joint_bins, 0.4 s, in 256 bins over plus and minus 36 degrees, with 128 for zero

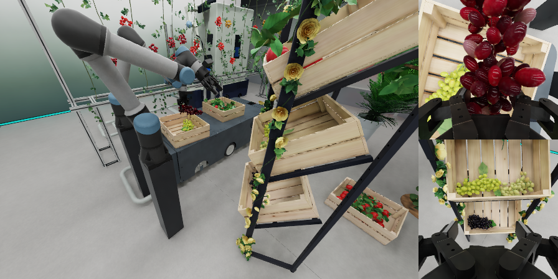R joints -189 -110 134 -150 -128 40, 402 -330 596, 36 -68 -64, -88 -47 1, 85. L joints -193 -68 117 -133 -100 67, 502 227 304, -14 -14 -98, -97 -16 16, 54. Camera -205 -935 835, 55 62 -55, 75 -66 1

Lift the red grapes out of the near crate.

128 128 128 128 128 128 255 116 118 113 136 114 69 43
